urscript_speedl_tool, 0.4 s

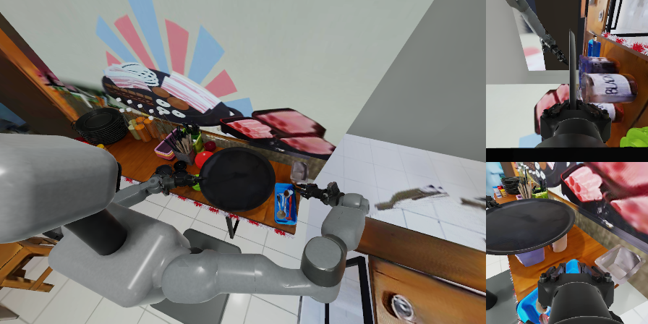R 301 803 454, -49 62 61, 78 0 62, 29. L -213 822 517, 99 1 13, -1 100 0, 14. Camera 1018, 0 79 62, 100 0 0

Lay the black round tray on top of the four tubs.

speedl(in_tool([0.000, 0.000, 0.000, 0.00, 0.00, 0.00]), a=5) # right
rq_move(169) # right
speedl(in_tool([-0.002, 0.057, 0.027, 0.00, 0.02, 0.00]), a=5) # left
rq_move(255) # left
